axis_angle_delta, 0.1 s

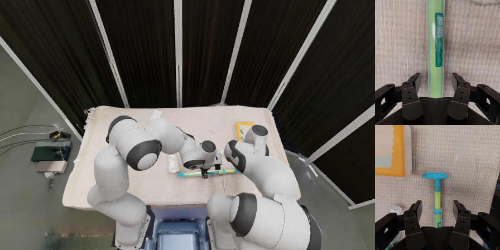R 305 -338 160, 0 0 -100, -99 -14 0, 50. L 274 -129 39, 0 0 -100, -99 -14 0, 50. Camera -174 -37 1191, 57 2 -82, 6 -100 2

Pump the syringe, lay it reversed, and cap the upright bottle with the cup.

right position: 0.0 0.0 0.0; gripper: 5.0
left position: 0.2 0.0 -0.8; rotation: -0.78 -0.62 0.05 0.2; gripper: 5.0
